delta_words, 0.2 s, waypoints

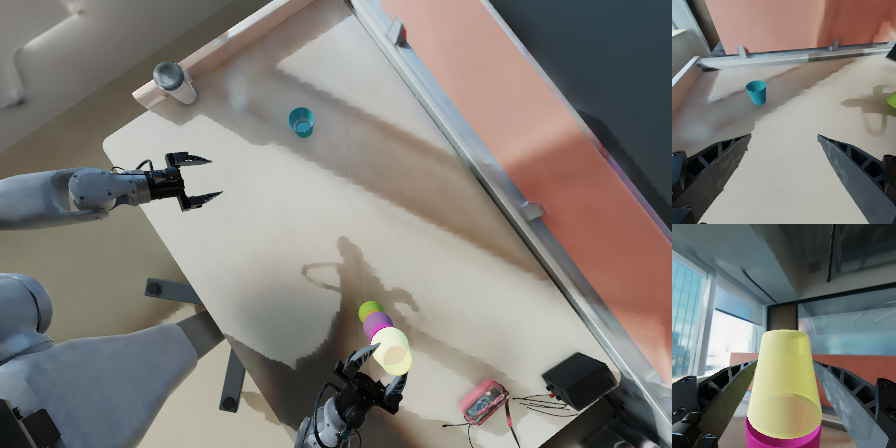R 105 619 -202, 53 -36 77, 82 0 -57, 63. L -315 813 182, 75 60 28, 35 0 -94, 83. Camera 997, 0 100 8, 100 0 0

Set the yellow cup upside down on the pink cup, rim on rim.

R left 1 down 1 tipaway 0 close 4 L open 1
